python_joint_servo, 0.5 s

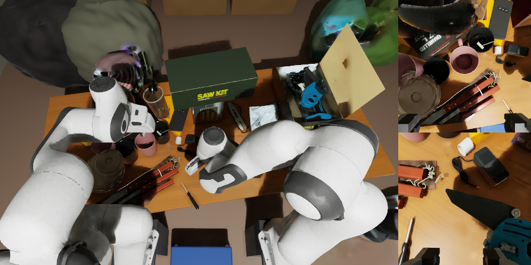R joints 46 3 1 -157 -1 167 52, 286 15 136, 9 10 -99, 66 -75 -1, 40. L joints -1 -39 -1 -160 -1 120 44, 322 293 315, -2 0 -100, 0 -100 0, 78. Camera -97 20 1119, 47 2 -88, 1 -100 -2
right.servo_j([0.803, 0.057, 0.022, -2.732, -0.018, 2.920, 0.907])
right.gripper.move(0.040)
left.servo_j([-0.013, -0.685, -0.012, -2.786, -0.009, 2.087, 0.775])
left.gripper.move(0.078)

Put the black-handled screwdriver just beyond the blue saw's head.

right.servo_j([0.899, 0.087, 0.080, -2.755, -0.111, 2.904, 1.198])
right.gripper.move(0.042)
